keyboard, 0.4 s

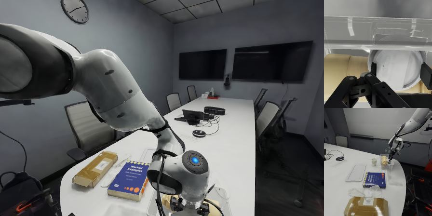R 100 554 392, 4 96 28, -98 -2 20, 66. Camera 649, 0 26 96, 100 1 0

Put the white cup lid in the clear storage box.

> d1 z22
